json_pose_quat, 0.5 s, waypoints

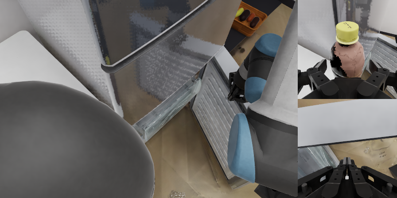R 282 -469 -74, 5 8 -100, -86 51 0, 1. L 434 -28 144, 45 -76 -47, -86 -51 0, 85. Camera 187 59 757, 33 -33 -89, -71 -71 0
{"right": {"position": [0.282, -0.469, -0.074], "rotation": [0.040, -0.493, 0.869, 0.023], "gripper": 0.001}, "left": {"position": [0.434, -0.028, 0.144], "rotation": [0.255, 0.745, -0.427, 0.445], "gripper": 0.085}}

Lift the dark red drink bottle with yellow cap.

{"right": {"position": [0.278, -0.483, -0.114], "rotation": [0.039, -0.500, 0.865, 0.023], "gripper": 0.000}, "left": {"position": [0.437, -0.033, 0.142], "gripper": 0.042}}
